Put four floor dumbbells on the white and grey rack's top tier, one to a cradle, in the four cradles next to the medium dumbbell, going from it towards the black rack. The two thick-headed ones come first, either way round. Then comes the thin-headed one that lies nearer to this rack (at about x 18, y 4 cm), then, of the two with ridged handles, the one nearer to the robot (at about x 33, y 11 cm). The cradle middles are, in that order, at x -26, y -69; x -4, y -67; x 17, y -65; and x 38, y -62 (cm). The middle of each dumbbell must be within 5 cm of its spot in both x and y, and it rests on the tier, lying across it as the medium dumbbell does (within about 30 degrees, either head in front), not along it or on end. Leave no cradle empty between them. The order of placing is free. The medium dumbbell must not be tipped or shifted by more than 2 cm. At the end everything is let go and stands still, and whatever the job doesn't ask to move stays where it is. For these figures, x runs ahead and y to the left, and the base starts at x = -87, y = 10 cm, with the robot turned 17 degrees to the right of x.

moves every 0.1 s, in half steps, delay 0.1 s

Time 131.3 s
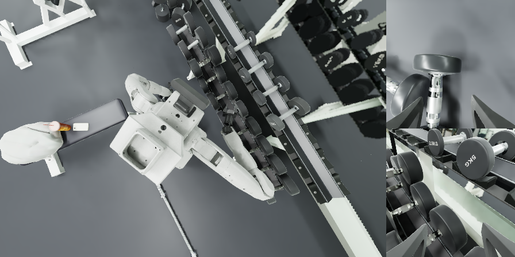C584 R584742322522509597595476480057e607697174 L433887411480583552595529490050e388750363 E500544

L437546400477506513500
L433546398475508514500
L433546398477506516500
L433544398477506516500
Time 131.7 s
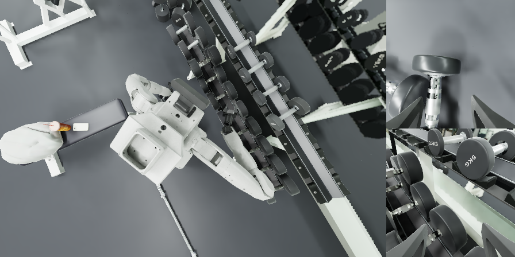C584 R584742322522509597595476480057e607697174 L432888410480584550595530489050e388751362 E500544

L447534419483504511500
L466520450489504506500
L488508481
hold
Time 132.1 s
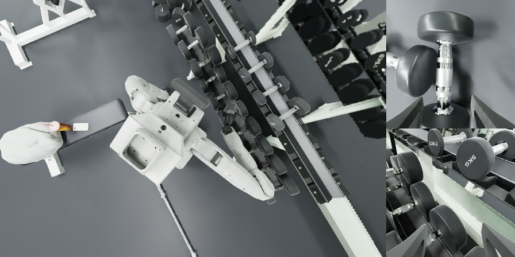C584 R584742322522509597595476480057e607697174 L424893398476587544593534484050e386751360 E500544

hold
hold
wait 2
L497504500
L494508502
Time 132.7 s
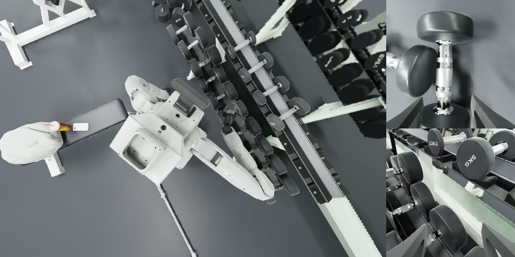C584 R584742322522509597595476480057e607697174 L425893398477587544593533484050e387751360 E500544

L487518505501502502500
L485528507501504502500
L482538504501506502500
L480542500501506502500
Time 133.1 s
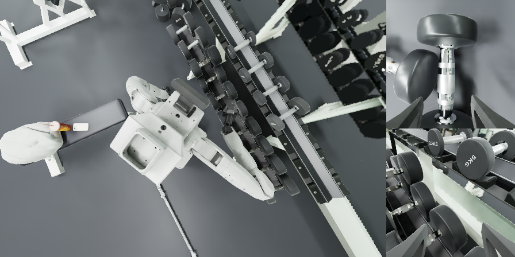C584 R584742322522509597595476480057e607697174 L422897401477586545593533482050e389754359 E500544

L480546500
L479550499500504503500
L481550495
L483550491
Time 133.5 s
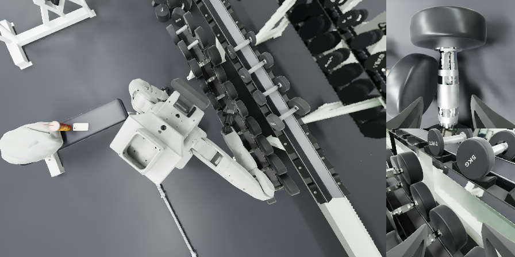C584 R584742322522509597595476480057e607697174 L419906403478586546592534480050e394759356 E500544

L485544491
L487540490
L490528490
L491520489
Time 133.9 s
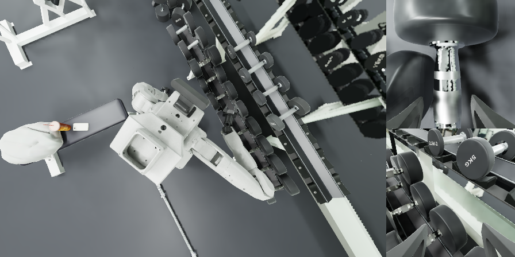C584 R584742322522509597595476480057e607697174 L416913404478586547592535480050e400764352 E500544

L494512489
L492506493
L495502494500500500460
L495502494500500500460
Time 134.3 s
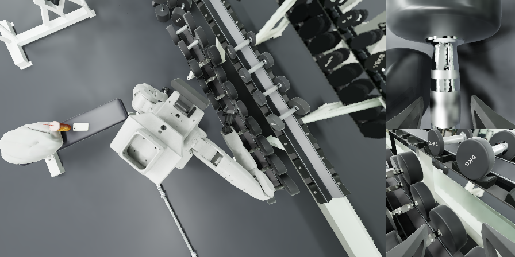C584 R584742322522509597595476480057e607697174 L416914403478586546592535480032e402766351 E500544

L494502492500500500464
L497502492499500498472
L497502492497500500472
L498502494498500501472
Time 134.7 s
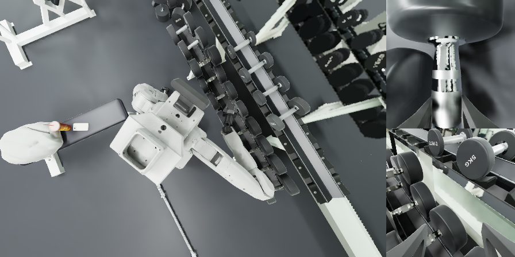C584 R584742322522509597595476480057e607697174 L416914403478586547592534480029e402766351 E500544

L493496508503500500490
L489490521507500502490
L488484530510498503490
L486480541511498504490
L485466552514498505490
L479454557516496505490e476482511
L477440556515496506490e459470519
